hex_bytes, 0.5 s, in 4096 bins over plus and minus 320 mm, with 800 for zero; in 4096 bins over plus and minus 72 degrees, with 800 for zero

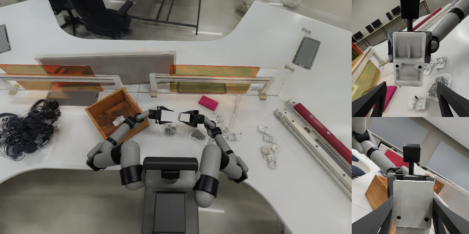R 54 969 531, -95 -29 -6, 10 -49 86, 44. L -6 990 546, 99 7 -9, -11 49 -87, 61. Camera 1229, 2 88 48, 100 -2 0

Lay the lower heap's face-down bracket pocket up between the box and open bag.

800800800800800800FFF7F97FA8F18007F8808C2B
